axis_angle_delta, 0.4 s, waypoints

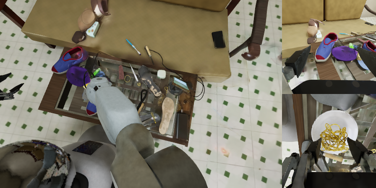R 292 -29 191, 0 -4 -100, 99 13 0, 53. L 294 456 330, 89 -36 -29, -36 -93 4, 92. Camera 201 -183 945, 24 5 -97, 23 -97 0

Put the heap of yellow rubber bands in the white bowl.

right position: 0.2 0.0 -1.2; rotation: 0.92 0.37 -0.13 0.2; gripper: 4.7
